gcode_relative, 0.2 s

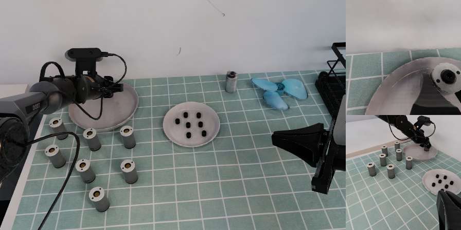R 297 -121 193, 50 81 -32, 85 -53 -1, 0. L 616 244 43, 76 -7 -64, -9 -100 0, 30. Camera 18 36 566, 67 3 -74, -1 -100 -5

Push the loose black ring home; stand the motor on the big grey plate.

T2 G91 G1 X0.0 Y-1.2 Z-3.8 A0.0 B0.0 C0.0 S14.3
